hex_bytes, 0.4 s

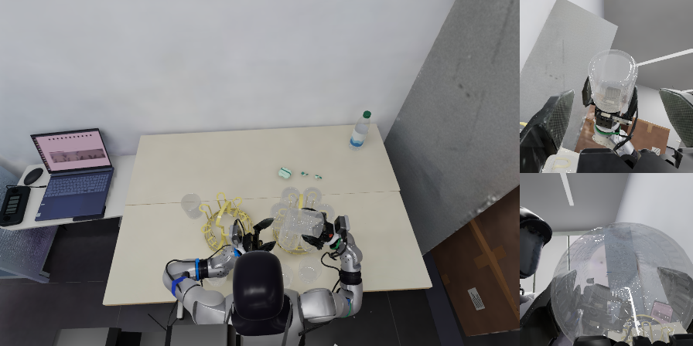R 106 792 347, -77 -63 7, 5 6 100, 77. L 13 819 333, 75 -62 24, 4 -32 -95, 81. Camera 1128, -2 83 55, 100 3 0

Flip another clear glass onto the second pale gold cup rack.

80080080080080080049A8137FC87C800800800012
